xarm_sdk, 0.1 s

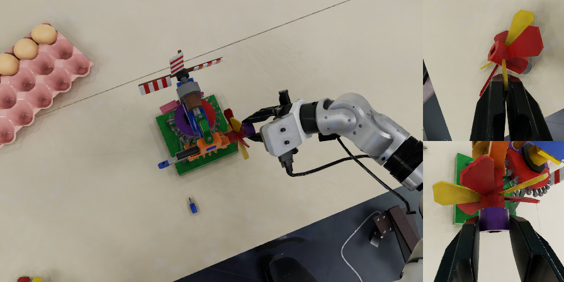R 337 -87 110, 31 73 -61, 87 5 49, 24. L 177 385 45, 68 8 -73, -48 -70 -52, 2. Camera 141 53 829, 26 -9 -96, -33 -94 0
right.set_servo_cartesian([336.5, -87.2, 110.3, 140.8, -38.6, 120.0])
right.set_gripper_position(247)
left.set_servo_cartesian([176.6, 385.2, 45.3, -144.2, -26.4, -52.0])
left.set_gripper_position(22)

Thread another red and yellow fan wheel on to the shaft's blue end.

right.set_servo_cartesian([336.5, -87.1, 110.2, 140.8, -38.6, 120.0])
right.set_gripper_position(0)
left.set_servo_cartesian([179.1, 384.4, 46.5, -144.1, -26.8, -52.1])
left.set_gripper_position(0)
